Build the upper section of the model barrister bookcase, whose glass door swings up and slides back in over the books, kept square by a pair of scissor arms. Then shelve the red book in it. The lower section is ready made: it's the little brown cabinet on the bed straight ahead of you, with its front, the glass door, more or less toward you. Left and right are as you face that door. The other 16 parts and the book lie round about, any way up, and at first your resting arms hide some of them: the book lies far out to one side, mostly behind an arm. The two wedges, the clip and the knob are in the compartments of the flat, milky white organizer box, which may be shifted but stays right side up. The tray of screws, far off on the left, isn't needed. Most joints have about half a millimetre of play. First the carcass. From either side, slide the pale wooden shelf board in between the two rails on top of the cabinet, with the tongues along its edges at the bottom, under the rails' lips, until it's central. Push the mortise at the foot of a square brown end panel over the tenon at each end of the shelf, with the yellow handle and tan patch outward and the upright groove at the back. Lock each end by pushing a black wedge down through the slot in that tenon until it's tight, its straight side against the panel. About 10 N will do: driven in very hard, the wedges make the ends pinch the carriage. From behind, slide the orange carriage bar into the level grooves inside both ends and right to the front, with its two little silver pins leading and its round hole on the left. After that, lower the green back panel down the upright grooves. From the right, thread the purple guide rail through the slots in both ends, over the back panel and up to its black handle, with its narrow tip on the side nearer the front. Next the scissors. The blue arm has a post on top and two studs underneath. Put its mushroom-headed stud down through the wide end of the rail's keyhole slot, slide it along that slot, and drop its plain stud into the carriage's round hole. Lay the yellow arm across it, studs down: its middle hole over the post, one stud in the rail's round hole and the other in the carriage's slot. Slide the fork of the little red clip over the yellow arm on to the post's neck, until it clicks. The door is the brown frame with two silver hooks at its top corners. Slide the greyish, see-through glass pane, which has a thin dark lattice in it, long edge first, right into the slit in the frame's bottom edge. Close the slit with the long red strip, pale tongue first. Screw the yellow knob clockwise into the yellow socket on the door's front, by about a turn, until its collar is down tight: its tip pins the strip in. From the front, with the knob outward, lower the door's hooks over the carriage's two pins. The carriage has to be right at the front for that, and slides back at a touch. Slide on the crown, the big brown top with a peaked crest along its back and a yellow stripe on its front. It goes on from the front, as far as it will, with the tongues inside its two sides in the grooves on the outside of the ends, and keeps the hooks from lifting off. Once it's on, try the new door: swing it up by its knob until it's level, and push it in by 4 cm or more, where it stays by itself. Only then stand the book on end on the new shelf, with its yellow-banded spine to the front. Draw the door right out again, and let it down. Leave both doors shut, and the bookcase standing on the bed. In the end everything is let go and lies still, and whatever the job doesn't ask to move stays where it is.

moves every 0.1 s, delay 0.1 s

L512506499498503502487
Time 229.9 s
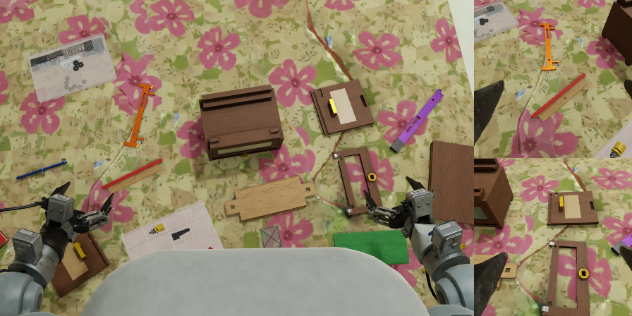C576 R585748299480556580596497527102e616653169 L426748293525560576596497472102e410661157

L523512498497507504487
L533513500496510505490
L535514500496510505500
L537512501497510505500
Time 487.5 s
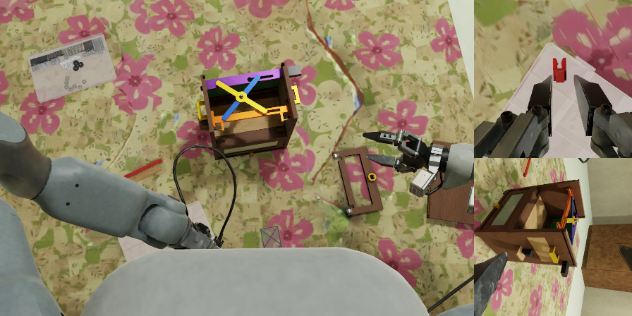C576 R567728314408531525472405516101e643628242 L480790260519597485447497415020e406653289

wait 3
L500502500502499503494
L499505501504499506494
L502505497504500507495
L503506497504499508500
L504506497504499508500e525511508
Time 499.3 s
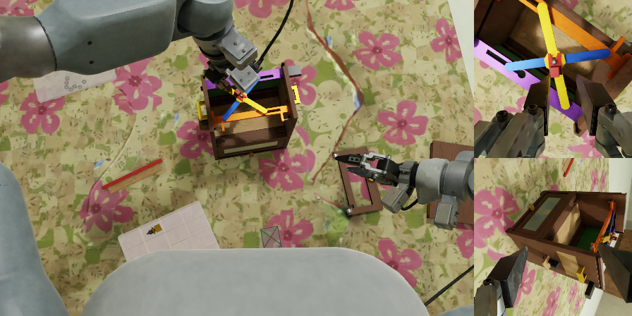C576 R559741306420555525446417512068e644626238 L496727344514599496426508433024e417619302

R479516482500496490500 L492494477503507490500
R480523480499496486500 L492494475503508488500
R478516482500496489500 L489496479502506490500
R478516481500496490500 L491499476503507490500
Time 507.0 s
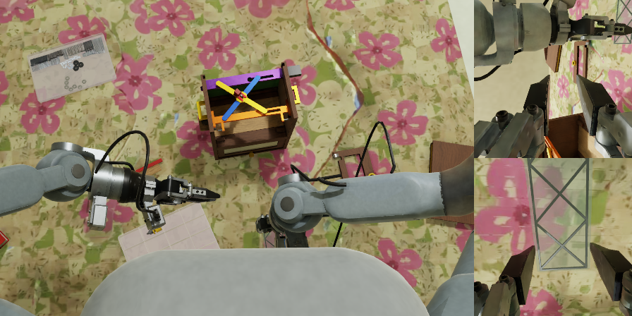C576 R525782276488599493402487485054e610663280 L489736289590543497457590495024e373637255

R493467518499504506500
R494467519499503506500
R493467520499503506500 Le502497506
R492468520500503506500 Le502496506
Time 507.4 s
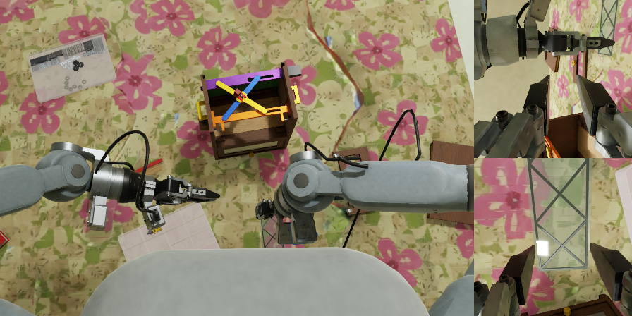C576 R522769282479597490403479491054e616658278 L489736288590543497457590494024e373637255

R491468520500503506500
R490467520499504506500
R489468520499503506500
R488469520499503506500e506493496 L502499500
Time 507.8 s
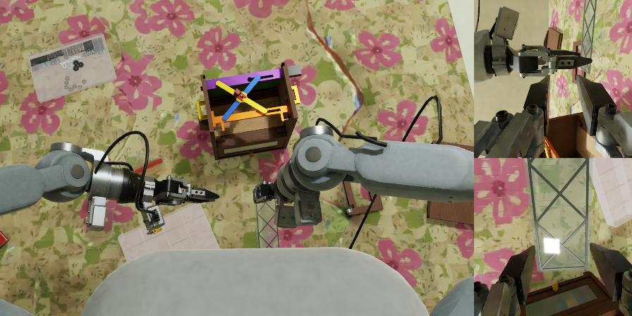C576 R519757289471595489404471496054e619652277 L489736288590543497457590494024e373636256

R487470519499503506500e505496497
R489473517499503505500
R494482511500502503500
R492487508500501502500
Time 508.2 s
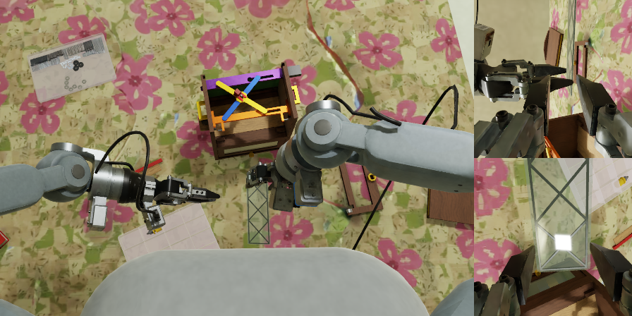C576 R514746295463592488407463500054e621650277 L489736288590543497457590494024e373636256

R489489504499501502500
R488490505499501502500
R491493505500502502500 Le502497505
R493494505 Le502496506
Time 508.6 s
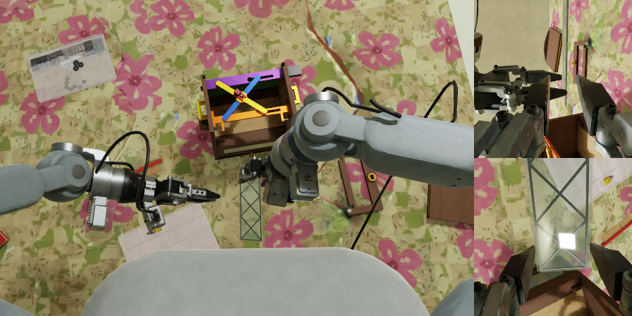C576 R510743296460591487408460503054e620650279 L489736288590543497457590494024e373636257

R494494503499501501500
R493494502
R495495504500501501500
R495495503
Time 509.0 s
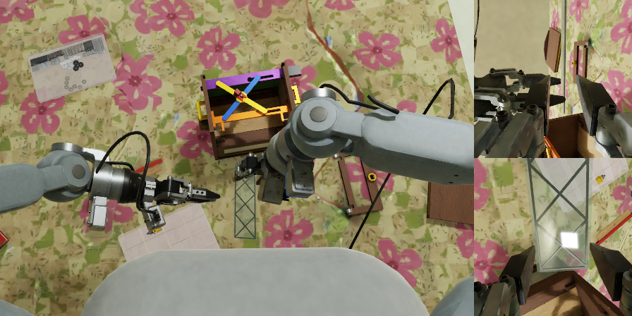C576 R507741297458590487409459504054e619650279 L489736288590543497457590494024e374635258

R496496503
R497497502
R499498502
R500499502
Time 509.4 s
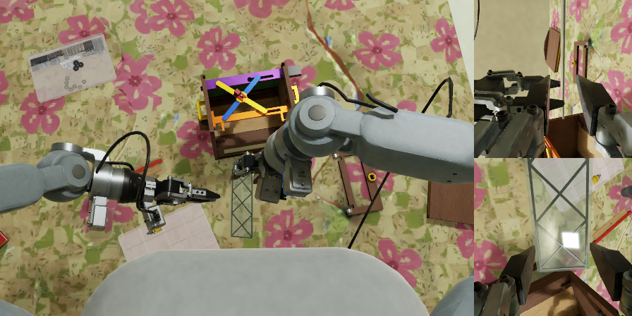C576 R506740297458590487409458505054e618650280 L489736288590543497457590494024e374635258

R500499502
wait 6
L507504499
L513507498501500499500
L513509496
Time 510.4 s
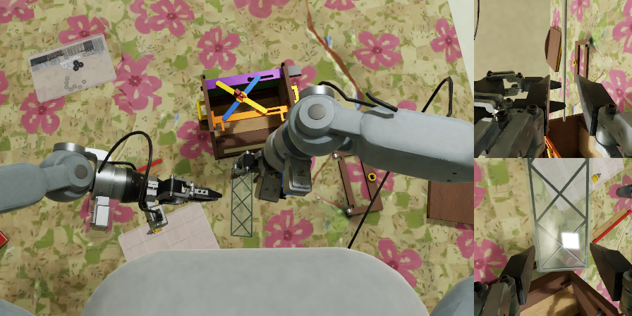C576 R505740297458590487409458505054e618650280 L491737288591542497458590495024e374635259

L509507498
L508506500
L507505500
L506505500
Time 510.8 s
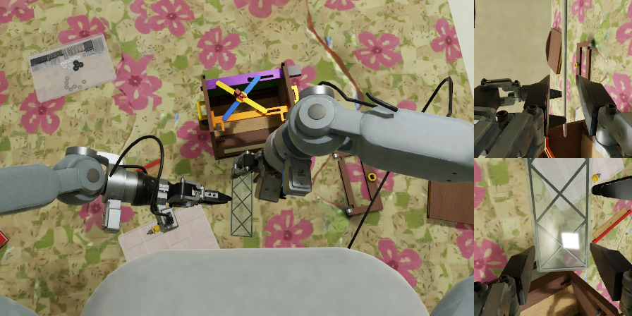C576 R505740297458590487409458505054e618650280 L496739288591542497458591495024e376638262

L505504500
L505504500
L505504500
L503504500
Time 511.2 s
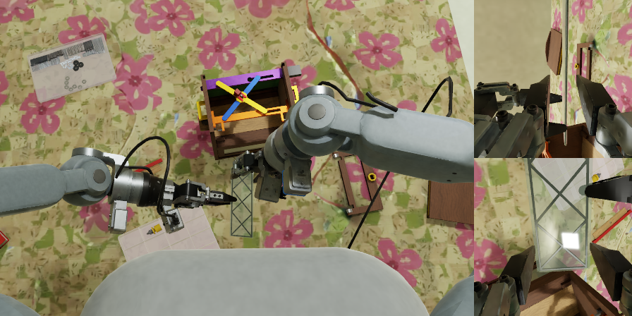C576 R505740297458590487409458505054e618650280 L498740287591542497458591495024e378639264

L501503501
L499502501
L499502501500499500476
L499502501500499500476
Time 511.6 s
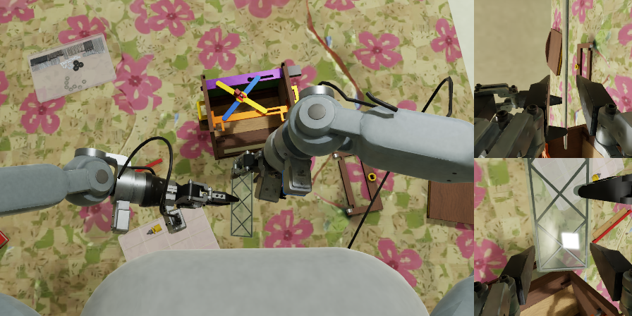C576 R505740297458590487409458505054e618650280 L499740287591542497458591495019e378640264

L499501500500500500486
hold
hold
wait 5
R500500499500500501514
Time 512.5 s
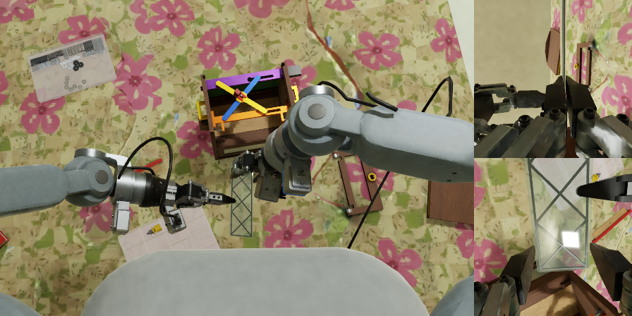C576 R505739297458590487409458505054e618650280 L499741288591542497458591495003e378640264

R500500499500500501514
R500500499499500501511
R499500498
hold
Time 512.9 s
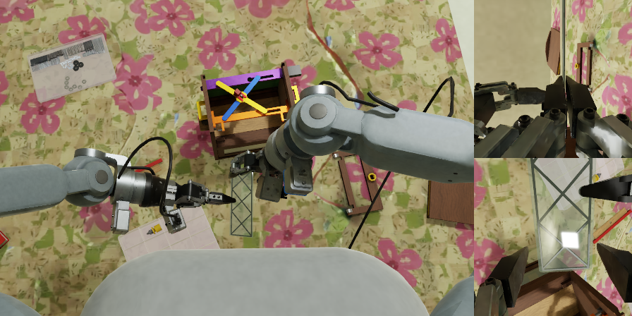C576 R506740297458590487409458504066e619650280 L499740288591542497458591495003e378640264

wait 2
R503488500
R509477501
R516470505502499499500
R521469506502499498500
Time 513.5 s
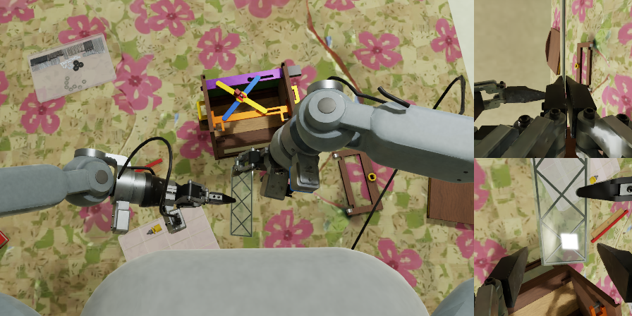C576 R509734298457589486410457505067e621647278 L499740288591542497458591495003e378640264

R515478504
R519495505502498498470 L498500500502498500498
R529507503502497496470 L496499500505497500498
R536510505502498495479 L495498497506498499498
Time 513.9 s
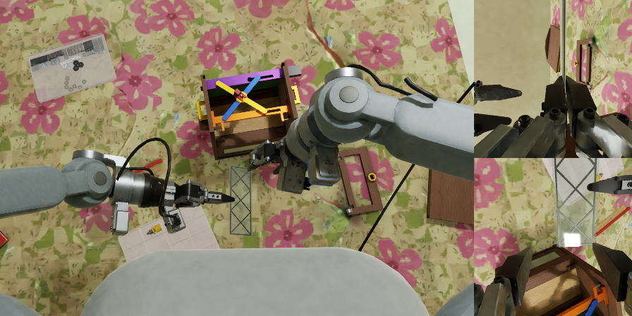C576 R517729300460591487408460502050e626642275 L498741288591542500458591497003e377640263

R522506503501499497495e508501488 L498498496503499499498
R519510503501499498500e506503489 L497498496504498499498
R525517503501498497500 L495496497509497499498
R531521504501499496500 L492496496510496499498
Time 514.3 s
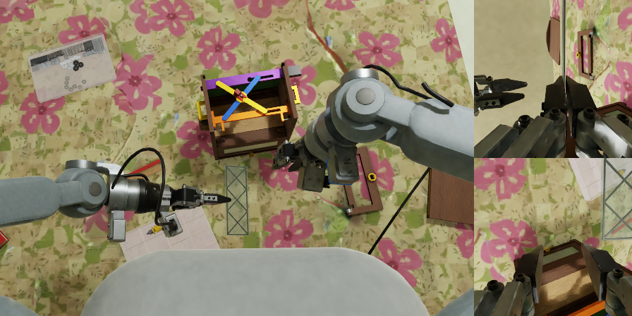C576 R527733302465593489407464498038e629641270 L496740288591541507458591504003e375639259

R519514501 L496496495505497499498
R518516500500499497500 L496496495505497499498
R523520502501498497500 L494496497509496499498
R529525502500499496500 L492497495510496499498
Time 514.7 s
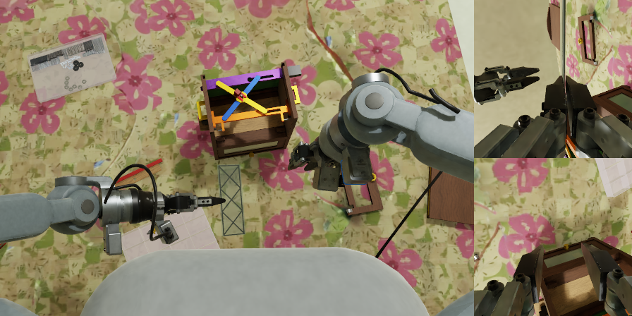C576 R536740303469595490405469496038e631641267 L493739288590540517458590513003e373638254

R519517500 L496497495506498499498
R518517500500499497500 L496496496506497499498
R522521502501498497500 L494495497510496500498
R528526501501498496500 L492497494510496500498
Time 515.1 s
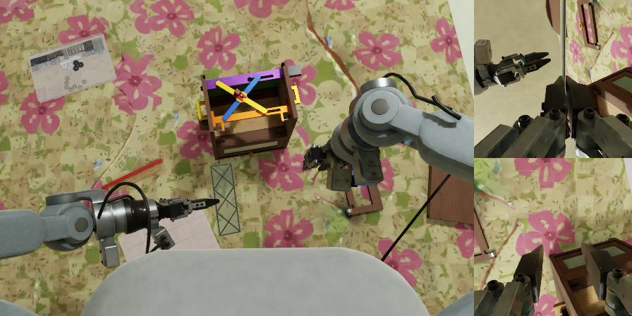C576 R545747305474596490404473493038e632642264 L490738288589537526457588522003e371638250

R518518500 L496498495505497499498
R517518499499499497500e499497503 L495497496506497499498
R521523502500498497500e499497505 L493495497509496500498
R526528503501498496500 L492497495510495500498
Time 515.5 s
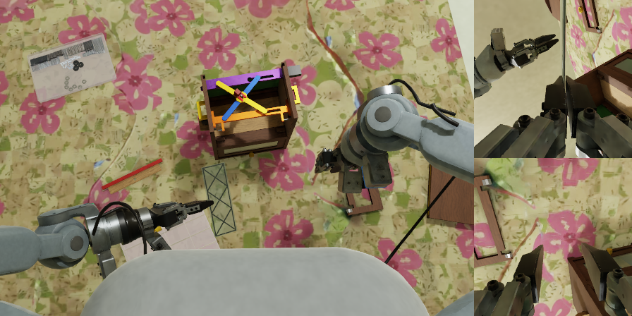C576 R554756306478597491403477491038e633642264 L486736287587534535455584530003e370638246

R517518501500499497500 L496498496506497500498
R515519499500499497500 L495499495505497501498e497503489
R518524502501498497500 L493496498509496501498e497503486
R523530500500498496500e495502508 L492496497510495500498
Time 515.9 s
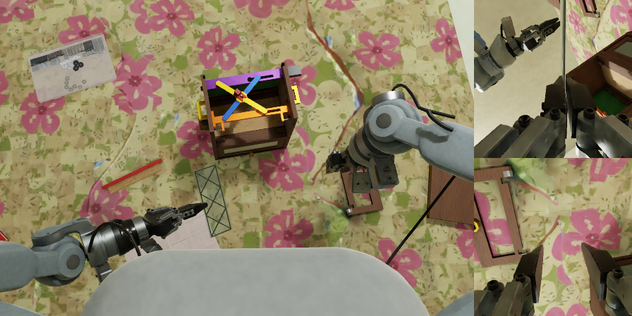C576 R562764308483598492402482488038e632643264 L483735286585530544452579537003e369638243

R515520499499499497500e496498510 L495498498506497500498
R515519501500498497500 L498501498
R517525505501498497500
R520529501500498496500
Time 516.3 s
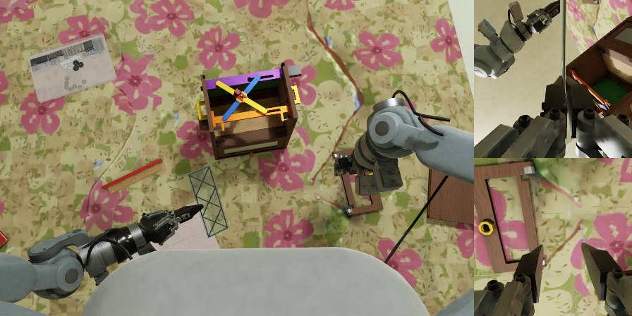C576 R569774308488599492402487485038e630644267 L481734286583527549451577541003e369639240

R514521499500499497500 Le499503492
R508518499500499498500e493502511 Le498503491
R506518500e491501514
R507517501500498498500
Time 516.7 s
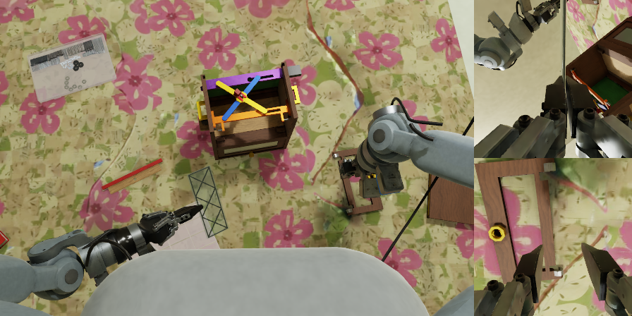C576 R574783308491599492402490483038e628646269 L481734285583527549450576541003e368639238

R507513502
R502511501500499498500
R503510499
R503508500
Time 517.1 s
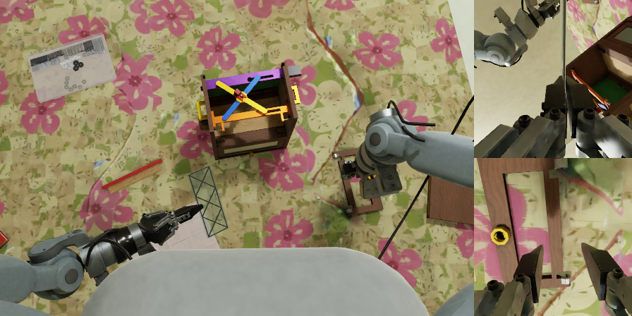C576 R576788309494600492402493481038e625647273 L481734285583527549451576541003e368640238

R504507499e495497509 Le499502493
R501507499500500499500e494496511 Le499502492
R502506501
R502504502
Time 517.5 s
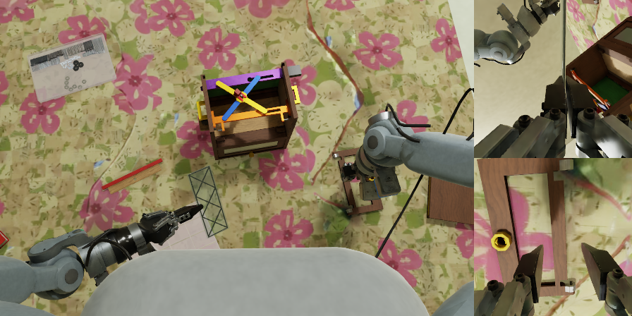C576 R577791308495600492402494481038e624647275 L481734285583527549450576541003e368640236

R501502501
hold
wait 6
R500509500
R500516500
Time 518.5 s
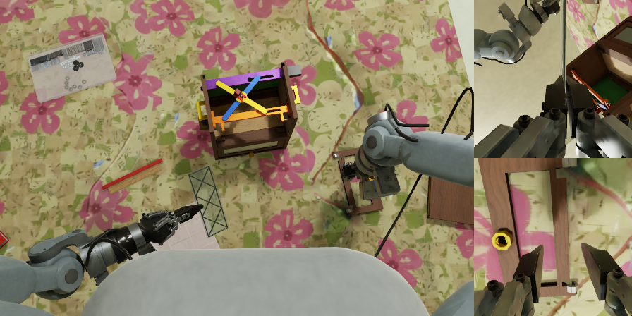C576 R577792309495600493402494481038e623648276 L481734286583527549450576541003e368640236

R501514499
R502511500
R501510501
R502510500
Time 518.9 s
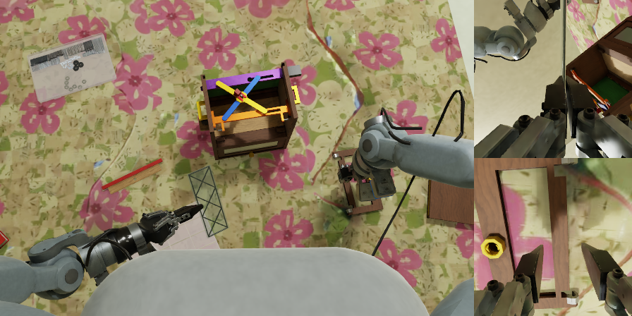C576 R577797309495600492402494481038e620651277 L481734286583527549450576541003e368640236

R502508500e494501508
R502507500e494499508
R502505502
R502505502
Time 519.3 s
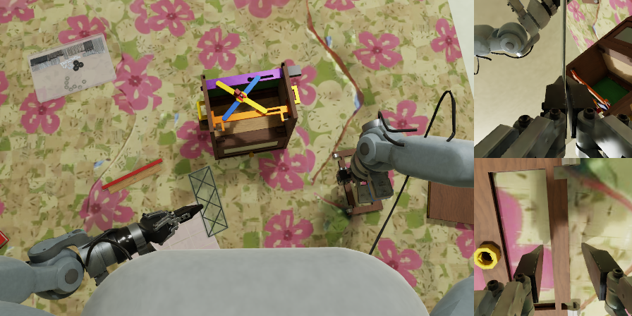C576 R577801308495600492402494481038e618652279 L481734286583527549450576541003e368640236

R501505501
R501504500
hold
hold
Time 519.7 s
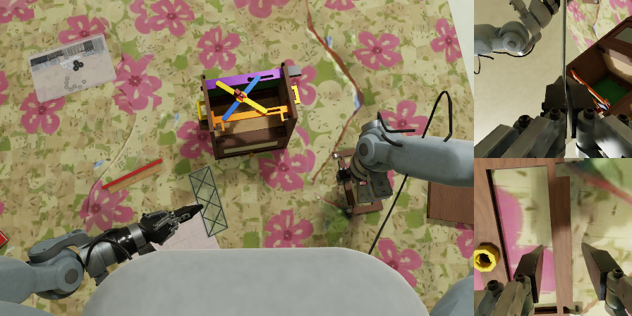C576 R577802309495600492402494481038e617653279 L481734286583527549450576541003e368640236

hold
R501500501500499500462
R501500501500499500462
R499500500500500500474
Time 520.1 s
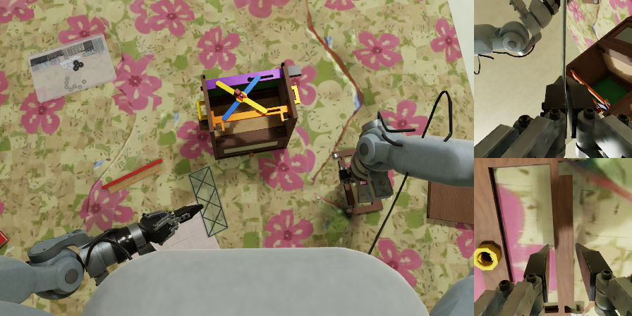C576 R577802309496600492402494481021e617653279 L481734286583527549451576541003e368640236

R500500501500500500484
R500500500500500500484
R500500501500500500484
R500494501 L508502505
R500488501 L517505510
R500483501 L514502508
